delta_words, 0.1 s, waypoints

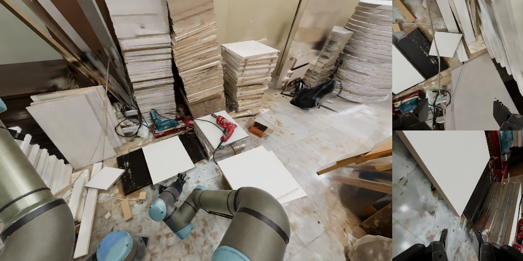R -58 841 427, 28 58 77, 17 -82 55, 40. L -678 425 375, 5 89 46, -100 2 7, 88. Camera 987, 1 71 70, 100 -2 0

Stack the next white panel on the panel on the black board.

R right 22 up 19 near 11 tipaway 2 cw 10 tipright 1
